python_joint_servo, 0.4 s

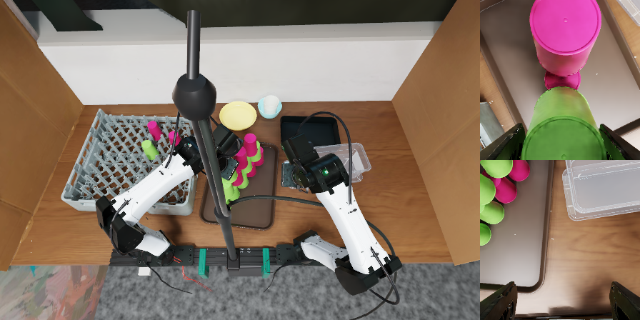R joints 29 60 83 -90 13 29, 182 -198 299, 44 -2 -90, -7 -100 -1, 60. L joints -47 83 86 -67 -4 -11, 244 18 254, 36 -25 -90, -56 -83 1, 47. Camera -180 -34 1010, 51 1 -86, 0 -100 -2
right.servo_j([0.504, 1.054, 1.454, -1.568, 0.220, 0.507])
right.gripper.move(0.060)
left.servo_j([-0.823, 1.451, 1.495, -1.167, -0.073, -0.197])
left.gripper.move(0.047)

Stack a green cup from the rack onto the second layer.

left.servo_j([-0.824, 1.493, 1.504, -1.158, -0.074, -0.201])
left.gripper.move(0.036)
